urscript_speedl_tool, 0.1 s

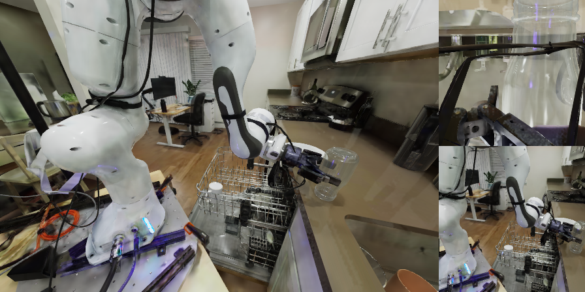R 358 266 334, 84 17 -52, 53 0 85, 83. Camera 357, 0 45 89, 100 0 0

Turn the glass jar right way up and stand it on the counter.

speedl(in_tool([-0.005, 0.000, 0.002, 0.00, 0.00, 0.00]), a=5)
rq_move(0)
